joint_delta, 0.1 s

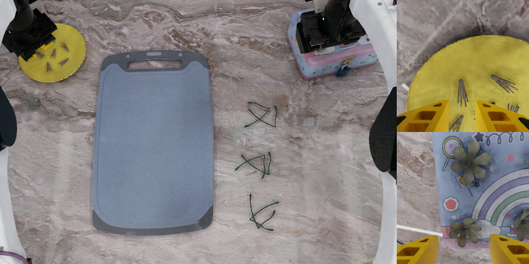R joints 8 133 123 -71 -1 -5, 483 -229 105, 16 3 -99, 24 -97 1, 45. L joints 4 144 128 -66 -6 -39, 515 360 34, 12 12 -99, 70 -72 0, 21. Camera -1 -10 871, 36 2 -93, 1 -100 -2

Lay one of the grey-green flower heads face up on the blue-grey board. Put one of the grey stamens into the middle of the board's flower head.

R500499461546501501499 L502505463544500502499
